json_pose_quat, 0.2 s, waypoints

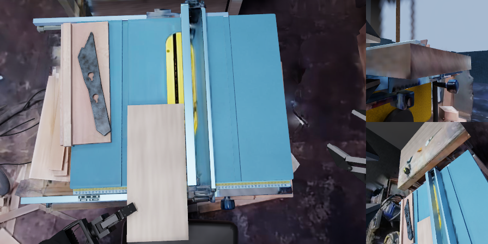R 358 -270 477, 62 47 -63, -78 46 -43, 60. L 206 141 16, 55 -84 3, 3 -2 -100, 51. Camera 247 -4 1010, 22 1 -98, 4 -100 0
{"right": {"position": [0.358, -0.270, 0.477], "rotation": [0.429, -0.519, 0.739, 0.014], "gripper": 0.060}, "left": {"position": [0.206, 0.141, 0.016], "rotation": [0.210, -0.196, 0.669, -0.685], "gripper": 0.051}}

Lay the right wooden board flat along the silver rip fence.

{"left": {"position": [0.204, 0.142, 0.014], "rotation": [0.208, -0.198, 0.672, -0.683], "gripper": 0.052}}
